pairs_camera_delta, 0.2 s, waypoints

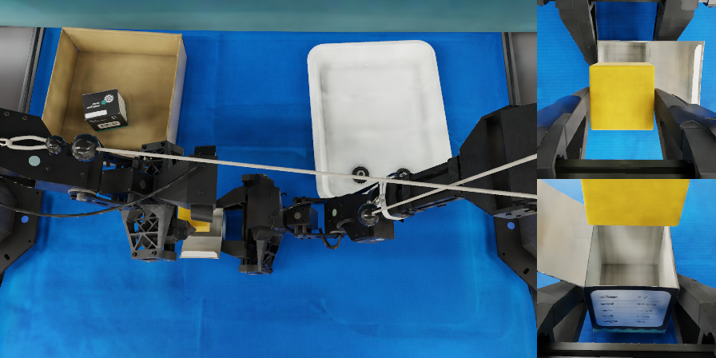R -91 76 791, -93 9 35, 1 -96 29, 47. L -111 49 704, 41 27 87, -1 96 -30, 40. Camera 801, -1 -30 -95

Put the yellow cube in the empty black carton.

R: position x=+0 y=+0 z=-1 rotation rx=+0.0 ry=-0.3 rz=+0.3 grip=-6 | L: position x=+7 y=+4 z=-4 rotation rx=-0.6 ry=+0.7 rz=-0.1 grip=-6
